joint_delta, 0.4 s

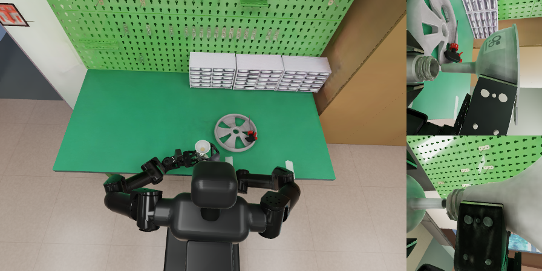R joints -46 -36 104 -94 148 47 39, 406 49 243, 66 69 30, -72 69 1, 81. L joints -22 51 -68 -93 42 -24 -21, 398 44 137, 36 -93 -10, -93 -36 -1, 35. Camera -151 36 1397, 48 1 -88, 5 -100 2

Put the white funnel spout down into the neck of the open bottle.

R508506500512507507501460 L500502500499500503502465
